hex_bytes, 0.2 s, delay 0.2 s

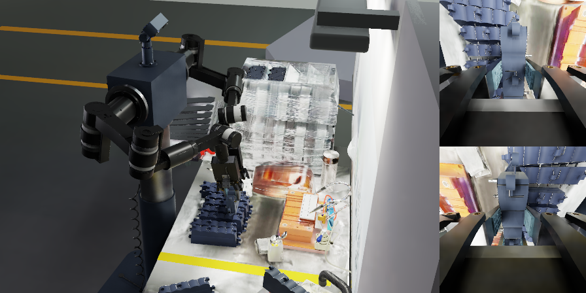R 50 1248 1809, 17 96 23, -98 13 18, 34. L 62 1248 1877, 16 98 11, 97 -14 -18, 34. Base. Head 8 45. Camera 1425, 0 49 87, 100 0 0

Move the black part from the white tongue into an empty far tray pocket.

7ED7E480080F7FF7EAA9280A8348017ED8017FAABF800800800800800
